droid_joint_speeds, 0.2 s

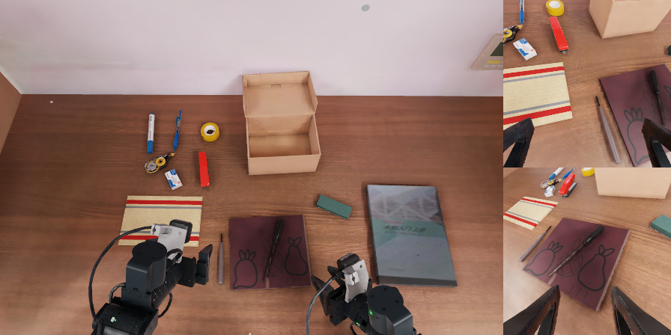R joints 27 15 9 -26 -10 10, 182 -119 120, 67 55 -51, 50 -83 -23, 45. L joints -15 38 24 -26 4 -6, 239 173 144, 72 -26 -64, -24 -96 13, 93. Camera 28 17 921, 46 3 -89, 2 -100 -2

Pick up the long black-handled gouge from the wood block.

[0.50, 2.24, 0.98, 0.18, 0.64, 0.91, 0.61, 0.00, 0.00, 0.00, 0.00, 0.00, 0.00, 0.00]
